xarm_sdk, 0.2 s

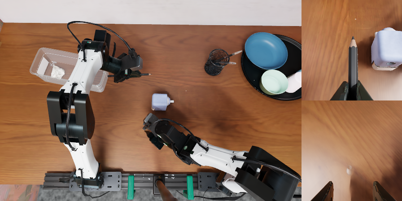R 203 40 49, 42 56 -71, 80 -61 0, 37. L 400 91 151, 1 -76 -65, -100 -2 1, 7. Camera 32 43 895, 33 0 -94, 1 -100 1
right.set_servo_cartesian([203.2, 39.8, 49.4, -179.7, -44.8, 52.5])
right.set_gripper_position(331)
left.set_servo_cartesian([399.5, 91.0, 150.7, 178.7, -49.3, -87.8])
left.set_gripper_position(63)

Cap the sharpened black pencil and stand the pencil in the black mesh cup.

right.set_servo_cartesian([216.9, 63.5, 43.4, -178.7, -46.3, 51.2])
right.set_gripper_position(323)
left.set_servo_cartesian([399.5, 90.8, 149.7, 178.4, -49.2, -87.5])
left.set_gripper_position(0)
